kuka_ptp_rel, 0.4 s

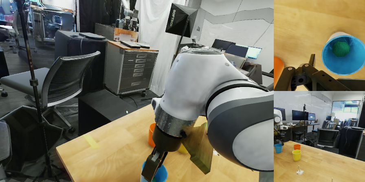R joints 26 35 3 -117 -6 152 13, 511 293 88, 0 -1 -100, -36 93 -1, 88. Camera 374 538 452, 69 -57 -44, -56 -81 19

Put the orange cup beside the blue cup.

PTP_REL {A1 -8.85, A2 2.74, A3 0.07, A4 9.73, A5 0.64, A6 -6.90, A7 -9.84}
GRIP(88.0)
